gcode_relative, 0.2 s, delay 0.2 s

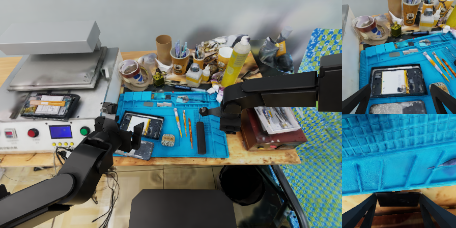R 496 -181 13, -3 -19 -98, 98 -17 0, 65. L 441 172 144, 82 -24 -52, -28 -96 0, 85. Base. Camera 221 24 561, 51 4 -86, 1 -100 -4

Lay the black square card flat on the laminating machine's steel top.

T1 G91 G1 X7.9 Y12.1 Z30.6 A-0.7 B-0.6 C-5.3 S58.5
T2 G91 G1 X0.0 Y0.0 Z0.0 A0.0 B0.0 C0.0 S86.3
